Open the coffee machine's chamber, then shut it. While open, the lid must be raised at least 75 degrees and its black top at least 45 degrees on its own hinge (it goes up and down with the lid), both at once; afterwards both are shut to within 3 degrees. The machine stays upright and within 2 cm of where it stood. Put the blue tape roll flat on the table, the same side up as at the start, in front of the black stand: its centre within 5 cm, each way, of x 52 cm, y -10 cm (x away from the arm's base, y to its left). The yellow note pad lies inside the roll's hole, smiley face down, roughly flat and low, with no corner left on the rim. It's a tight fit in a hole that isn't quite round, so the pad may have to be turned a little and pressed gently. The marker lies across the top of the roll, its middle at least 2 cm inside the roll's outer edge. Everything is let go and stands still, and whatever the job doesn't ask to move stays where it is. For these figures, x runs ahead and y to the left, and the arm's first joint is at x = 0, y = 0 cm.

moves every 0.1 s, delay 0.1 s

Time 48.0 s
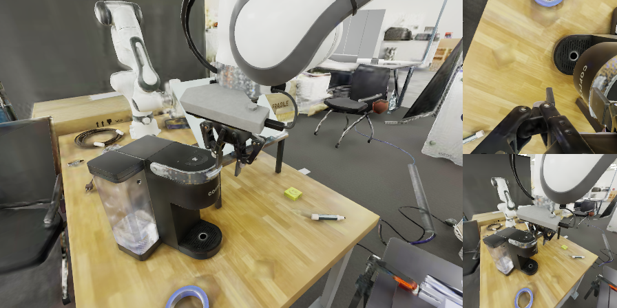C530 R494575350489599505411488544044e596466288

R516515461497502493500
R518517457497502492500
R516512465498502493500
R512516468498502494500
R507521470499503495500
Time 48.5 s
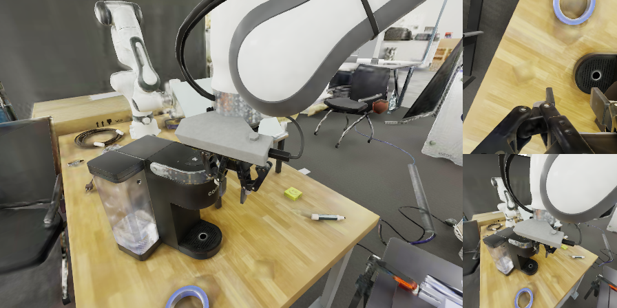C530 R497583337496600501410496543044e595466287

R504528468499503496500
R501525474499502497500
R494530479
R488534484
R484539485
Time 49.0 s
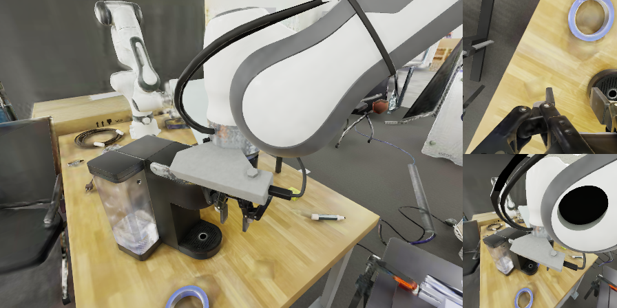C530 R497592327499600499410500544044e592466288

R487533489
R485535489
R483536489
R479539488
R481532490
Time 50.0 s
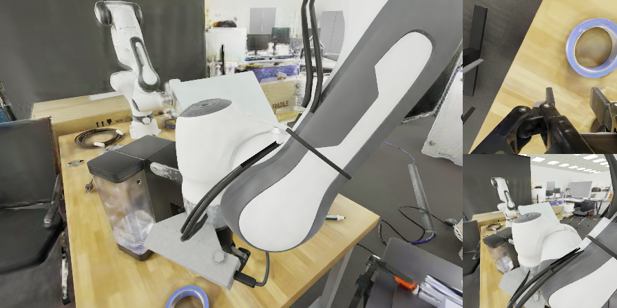C530 R487617316500600498410500544044e573473304

R482527496
R484523497
R486520498503501499500
R487517499503501499500
R489514500503501499500
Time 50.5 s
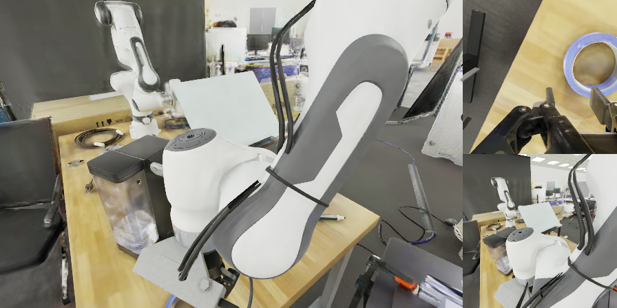C530 R482626313500600497410501545044e565479309

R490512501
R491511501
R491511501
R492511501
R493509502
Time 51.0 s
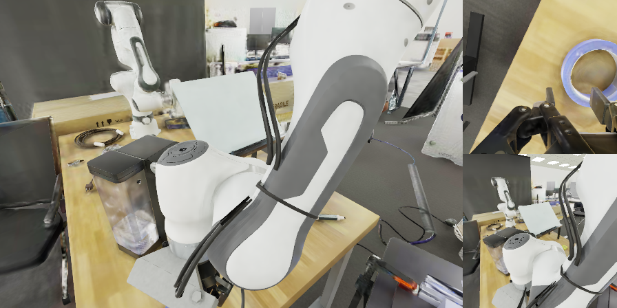C530 R480630312501600497411502545044e561481310

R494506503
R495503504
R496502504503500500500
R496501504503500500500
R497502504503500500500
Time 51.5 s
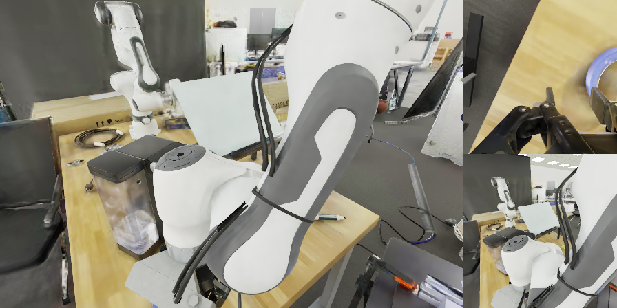C530 R479632312501600497411502545044e560483310

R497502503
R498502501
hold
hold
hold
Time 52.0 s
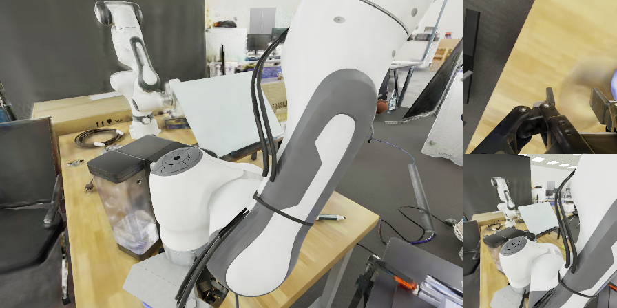C530 R478632312501600500411501545044e559483310

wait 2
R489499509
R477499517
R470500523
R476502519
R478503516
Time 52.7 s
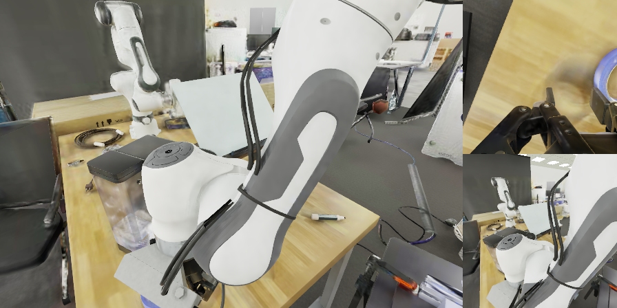C530 R472631317499600500412499547044e557485311

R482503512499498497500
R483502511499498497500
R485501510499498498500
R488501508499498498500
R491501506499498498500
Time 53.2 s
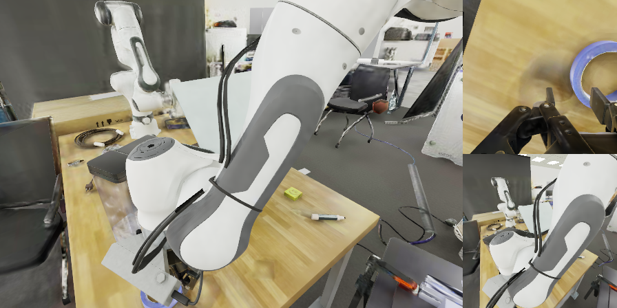C530 R465632322499600501412498547044e554489314

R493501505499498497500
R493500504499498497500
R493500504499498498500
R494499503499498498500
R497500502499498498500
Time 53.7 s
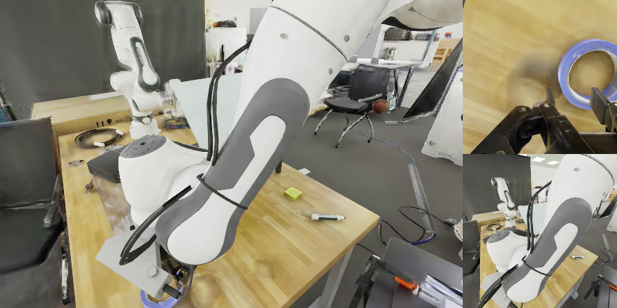C530 R461632325499600501412498547044e552491315

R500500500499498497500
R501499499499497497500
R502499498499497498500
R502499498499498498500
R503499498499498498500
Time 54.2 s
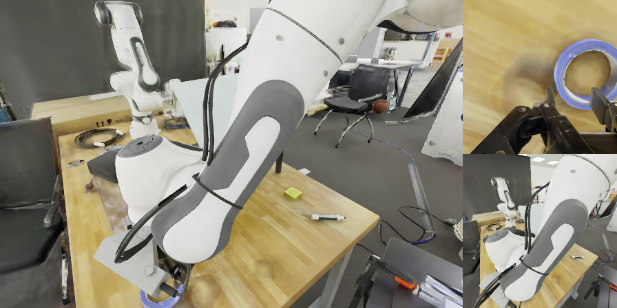C530 R460633325499600501412499547044e551492315

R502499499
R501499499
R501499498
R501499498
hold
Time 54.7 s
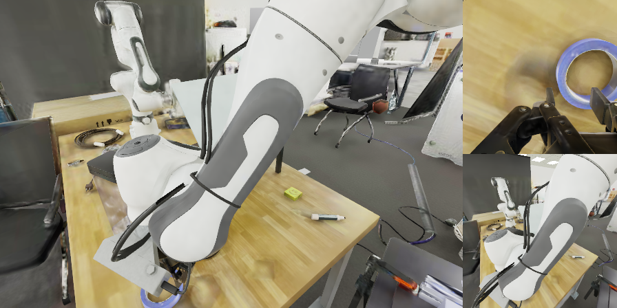C530 R461632325501600501411500545044e551492315

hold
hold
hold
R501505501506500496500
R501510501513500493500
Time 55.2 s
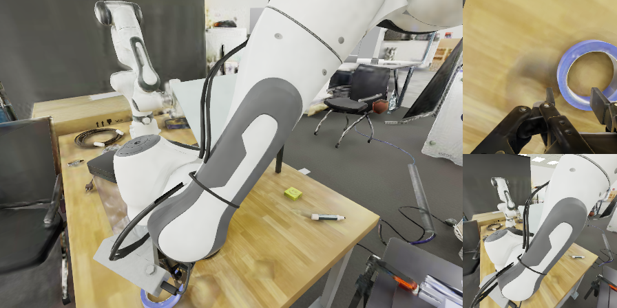C530 R461632325501600500411501545044e550492314

R500514502519500491500
R497517501522500490500
R496524502517501493500
R494528504511501497500
R495530508506501499500
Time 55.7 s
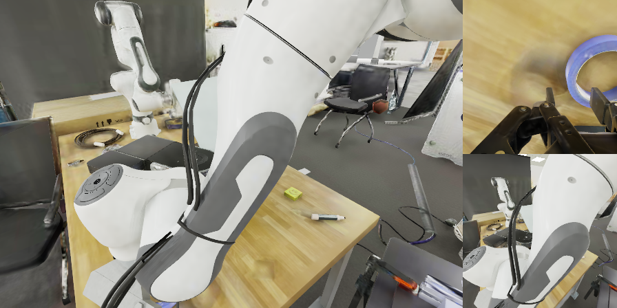C530 R463637323512598518410503544044e544495306

R496524511504501500500
R495520511503501501500
R494517508503501502500
R494514504503500503500
R494513503503500503500
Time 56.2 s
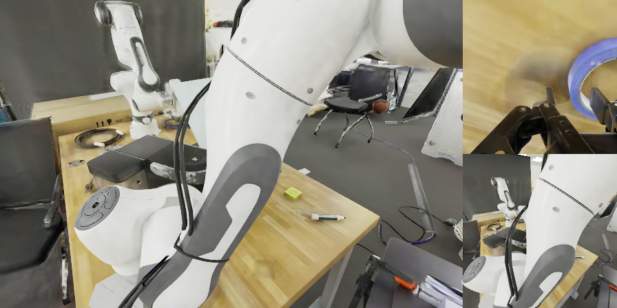C530 R463644325515597521411504545044e540500306

R493513502502500503500
R493514502502500503500
R493513502502500504500
R493513502502500504500
R493511502502500504500
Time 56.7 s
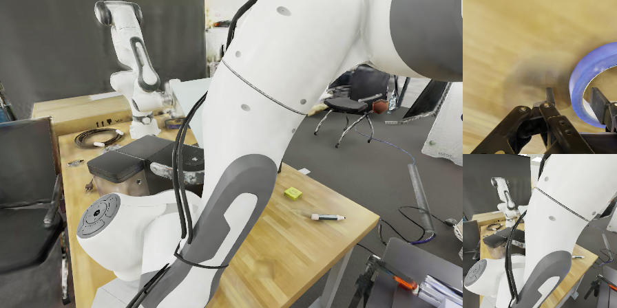C530 R463647325516596521411504546044e539502306

R493509502502500503500
R493507502502499503500
R494505502502499503500
R494505502502499503500
R494505502502500503460
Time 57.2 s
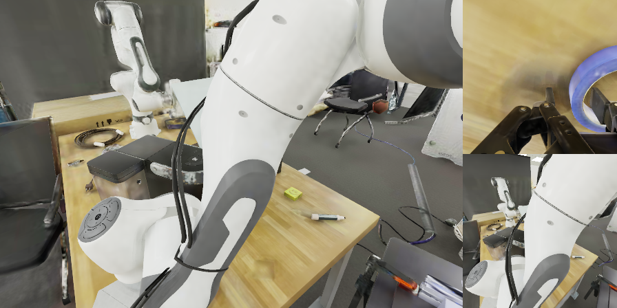C530 R463649325515596521411504545044e538503306

R496505501501500503460
R497504501501500502460
R499502501500500501470
R499500501500500501480
R500500500500500500483
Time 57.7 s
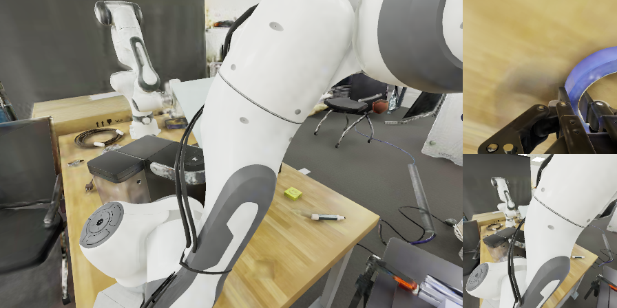C530 R462650326513596523411501545017e538504306

R500500500500500500484
R500500500500500500484
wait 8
R510480495
R520460490
R535459489
R550461489
R560470490
R552479493
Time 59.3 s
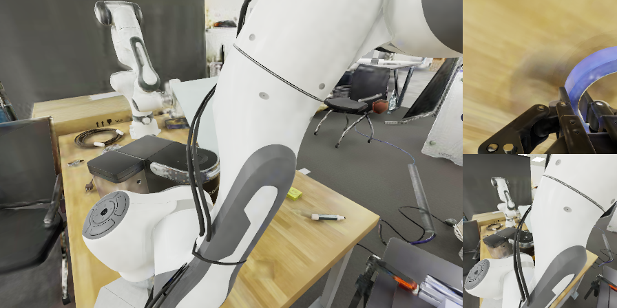C530 R467643324512596524411500545016e542497305

R553484498
R554485501
R558485503
R548485503
R548485507
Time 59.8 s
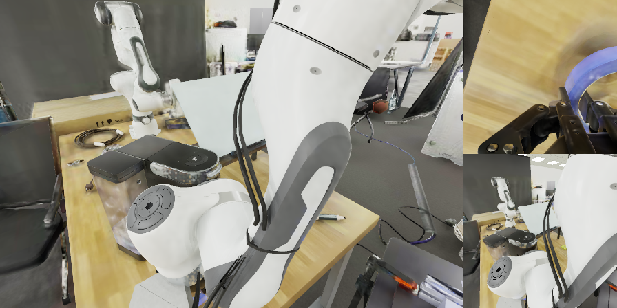C530 R483641324513596523411501545016e550488304

R548485512
R552485516
R543486513
R542486517
R541487520
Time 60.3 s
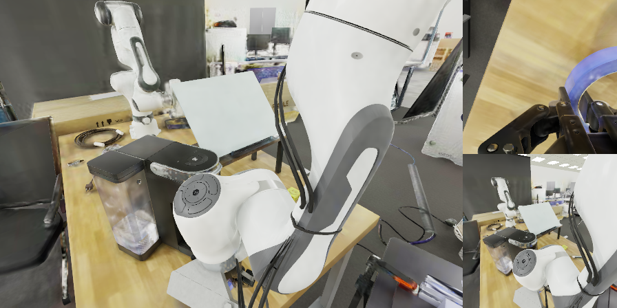C530 R497639329513596523411501545016e557483304

R544488525
R537489520
R536489523
R535489525
R537489530
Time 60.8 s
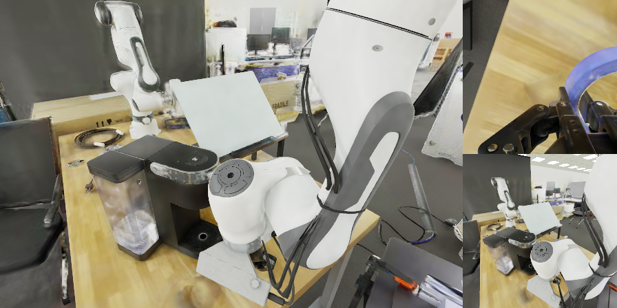C530 R509639338513596524412501547016e562480307

R531489524
R531490526
R530491528
R532492532
R526492526
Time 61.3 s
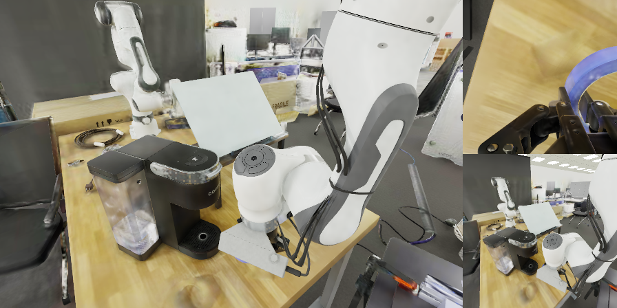C530 R518638350514596524411501546016e565479310

R525493528
R524493530
R525494535
R521495528
R519497531
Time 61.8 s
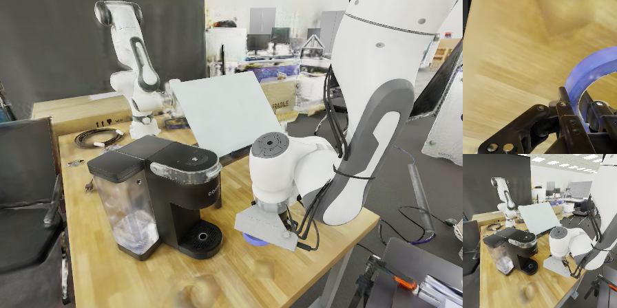C530 R527638363513596523412501547016e568479314

R518499535
R518500541
R514501534
R514502536
R513503538
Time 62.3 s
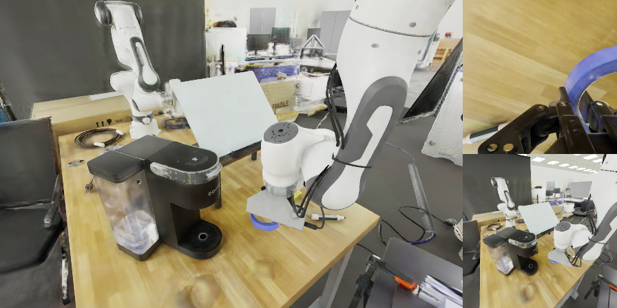C530 R533637376513596524411501546016e570480319

R514503542
R512503535
R510510529
R507516522
R505520518
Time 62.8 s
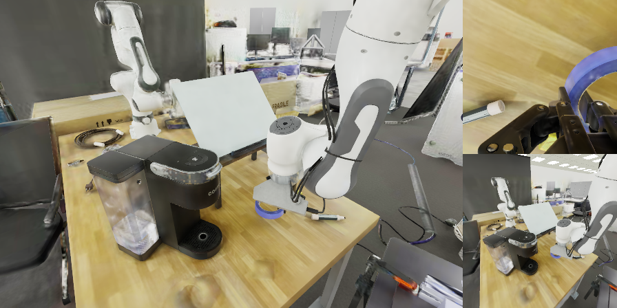C530 R538639388513596524411501545016e570483325

R503517514
R502516510
R501514507
R500512505
R500510504
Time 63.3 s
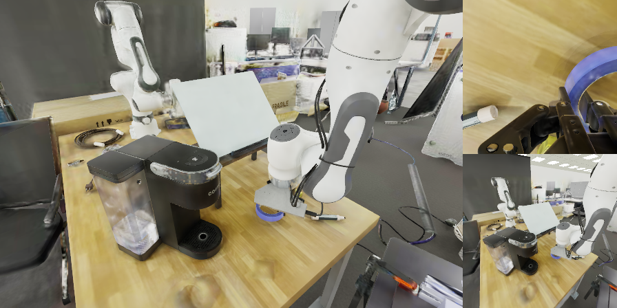C530 R539646391513596523411501545016e567488330

R500509504
R500508504
R499507504
R499505503
R499503503
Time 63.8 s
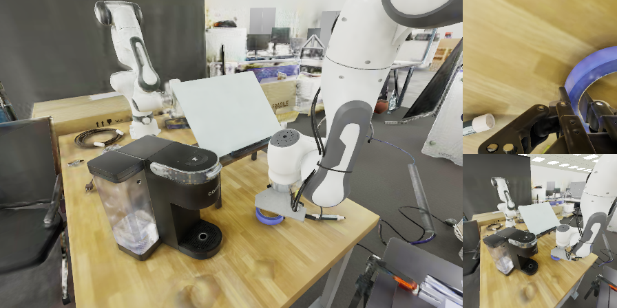C530 R540650392513597523410501545016e565491332

R499501503
R499499503
R500499502500501500520
R500499502500501500520
R500499502500501500519
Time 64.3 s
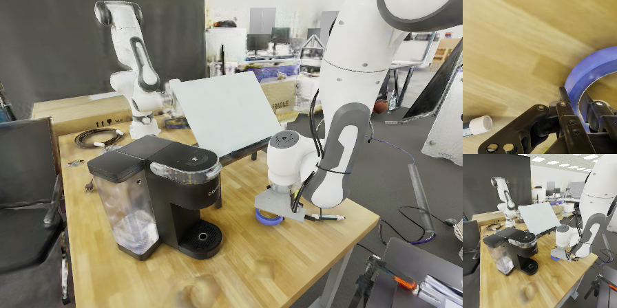C530 R539650392512597523410501544021e564492332

R500499501500501500511
hold
hold
hold
hold
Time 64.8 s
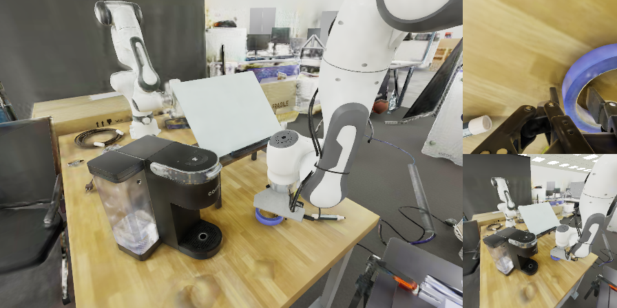C530 R539650393512597523411501546036e564492332

hold
hold
hold
hold
hold
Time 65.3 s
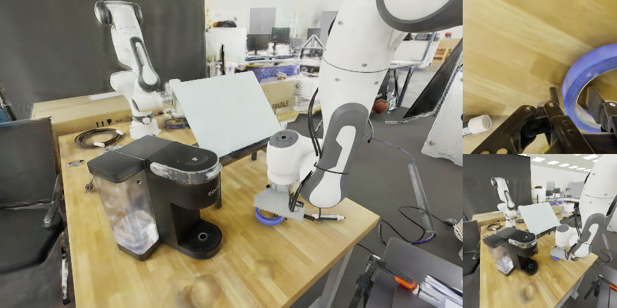C530 R539650393513597523411501545036e564491332

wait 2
R501491499
R501483499
R501474499
R502467498
R505463500500502499540
R509463503500504499540
R516470515502509497540
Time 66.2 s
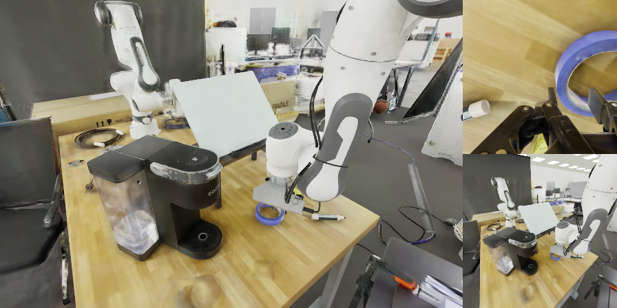C530 R538643395512596524411500545044e567488329

R522479525504513495532
R523487528505513495523
R523491535506515495513
R520494537507516494500
R517497537507516494500
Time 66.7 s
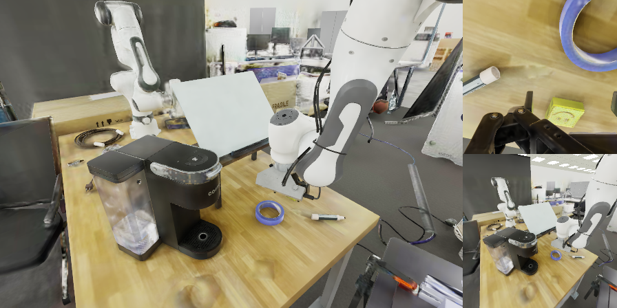C530 R546637404520594526418501557082e570485328

R510500528505512495500
R508501524505510496500
R507501522505509496500
R508500521504509496500
R507499519504508496500
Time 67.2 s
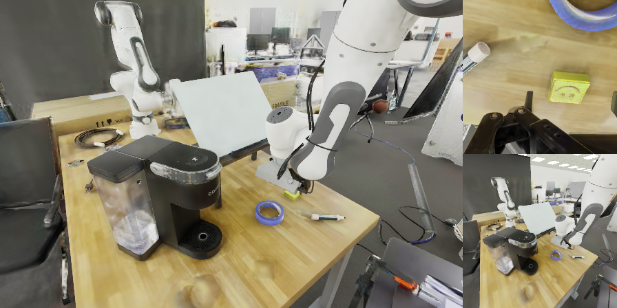C530 R551636413527592528426501567082e567488330

R506499517503508497500
R505499515503507497500
R504499514503506497500
R504499513503506497500
R504499513503506497500
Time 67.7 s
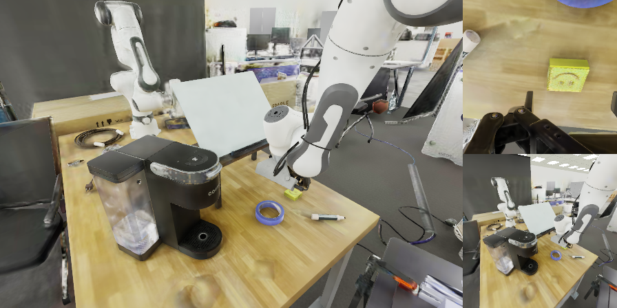C530 R554636418531591529430501571082e566490331

R503500511503505497500
R502500508502504498500
R501500505502504498500
R501499504501503498500
R500499504501503498500
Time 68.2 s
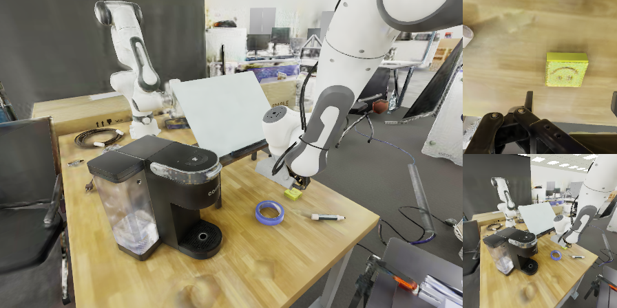C530 R554636420533590529432501573082e565491332

R500498504501503499500
R499499503
hold
hold
hold
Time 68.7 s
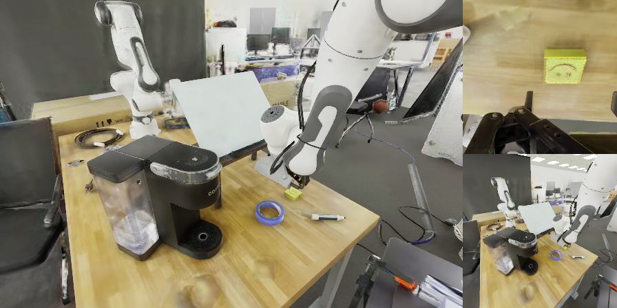C530 R555636421534589529434501575082e565491332

hold
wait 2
R500511499
R500521500
R501525500
R499526502501499501500
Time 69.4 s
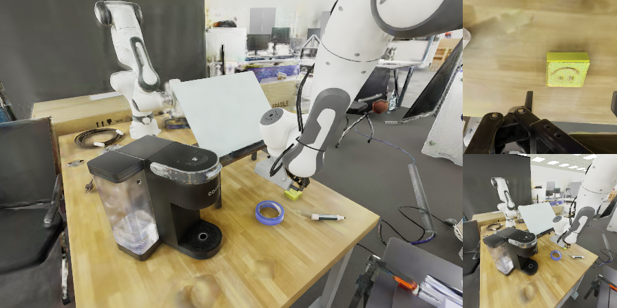C530 R555638420536589528434502576082e564493333

R498524504
R498520505
R498516505
R498513506
R499511506
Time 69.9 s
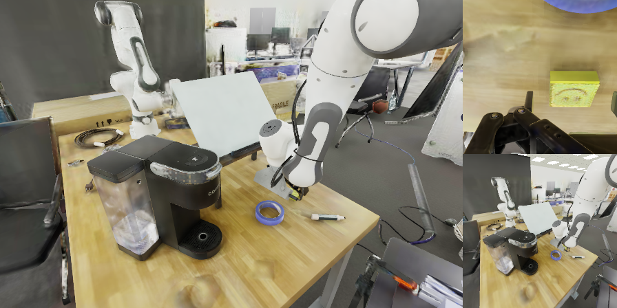C530 R555646419536589528435503576082e560498336

R499510506
R500509506
R500508505
R500506505
R499504505
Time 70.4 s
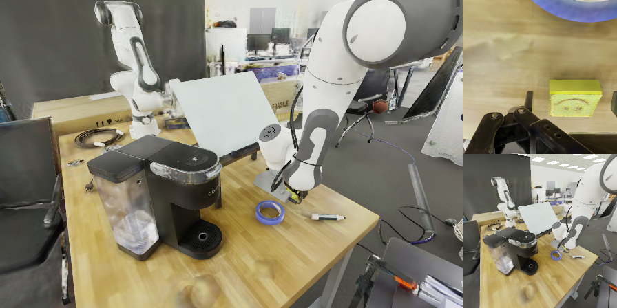C530 R555649420536589528435503576082e559501337

R499502505
R499501504
R499500504
R499500504501498502460
R500500503501498501460
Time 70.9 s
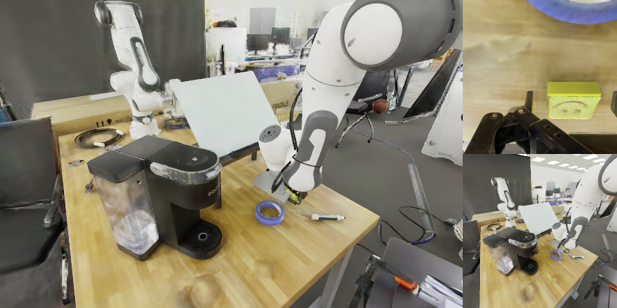C530 R555650421535589529434502576080e558501337

R501501501500498500460
R501500500500498500460
R500500499500499500460
R500499499500499499460
R501499498500499499460
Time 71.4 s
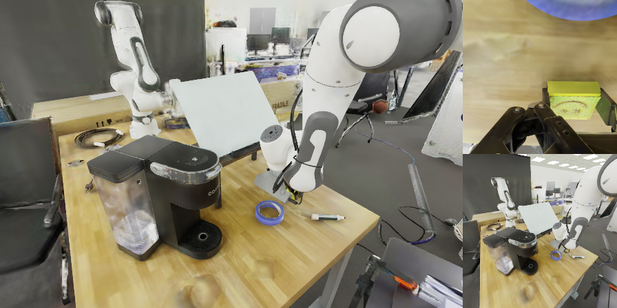C530 R555650421534589530434500575052e558502337

R501499499500499499460
hold
hold
hold
hold
